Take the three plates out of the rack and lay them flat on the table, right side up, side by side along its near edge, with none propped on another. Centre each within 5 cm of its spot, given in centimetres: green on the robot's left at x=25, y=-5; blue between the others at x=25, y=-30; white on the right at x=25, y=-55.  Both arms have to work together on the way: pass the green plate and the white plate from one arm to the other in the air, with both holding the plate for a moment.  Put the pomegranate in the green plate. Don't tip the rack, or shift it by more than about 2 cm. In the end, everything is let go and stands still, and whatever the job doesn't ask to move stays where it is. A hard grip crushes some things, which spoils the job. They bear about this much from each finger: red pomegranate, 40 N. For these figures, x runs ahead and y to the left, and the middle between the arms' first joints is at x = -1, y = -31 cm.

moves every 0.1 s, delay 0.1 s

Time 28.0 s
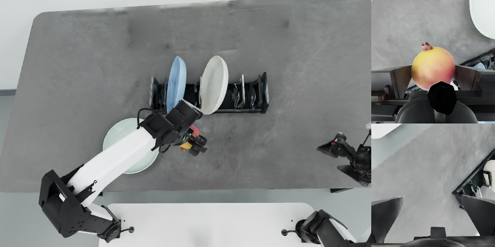C569 R583686291453583529431445547087 L487704315518595526419500558071

L434495502503480498490
L435496502503481499490
L436497501502481499490
L445506500502485499490
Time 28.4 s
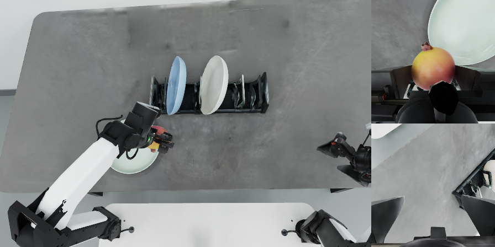C569 R583686291453583529431445547087 L461703315511594531406500534071

L453513500502490499490
L468520501502495499490
L479523504503498499490
L489520505504500499490
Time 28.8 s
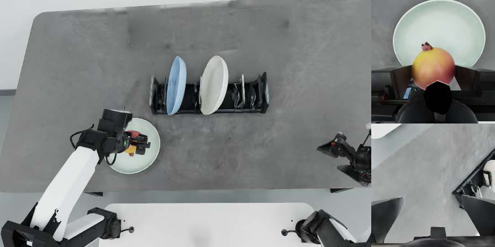C569 R583686291453583529431445547087 L443711314506595531402499519071

L495515506504501498490
L499506507504501499490
L501501506504501499490
L502497506504501499490
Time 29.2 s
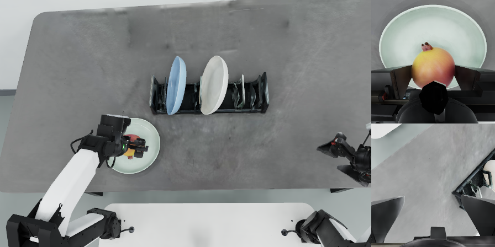C569 R583686291453583529431445547087 L440718314506595532402500520071

L502496505503501499490
L502495505503500499490
L502495504503500499490
L502495504503500499490
L501495504503500499490
L501495504503500499490
L502495504503500499490
L502496504503500499490
L501496504503500499490
L501495504503500499490
